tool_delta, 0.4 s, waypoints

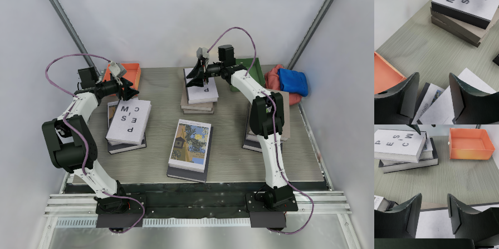R -2 666 626, -99 15 -3, -2 2 100, 42. L -256 666 584, 74 31 60, 61 7 -79, 51. Camera 853, -1 87 50, 100 2 0

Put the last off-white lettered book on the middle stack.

R461545386481502513469 L519531632458504506530
